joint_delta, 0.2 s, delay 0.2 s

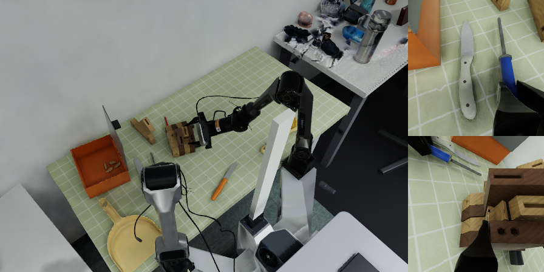R joints 34 103 -37 -14 -31 -35, 344 -35 91, 64 57 -52, 75 -32 57, 64. L joints -34 99 -16 -15 -35 4, 285 161 25, 67 -24 -70, -35 -94 -1, 17. Camera -321 443 1147, 47 -39 -79, -64 -77 0

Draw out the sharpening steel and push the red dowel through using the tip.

R500500500501500499489 L499526506510463484484
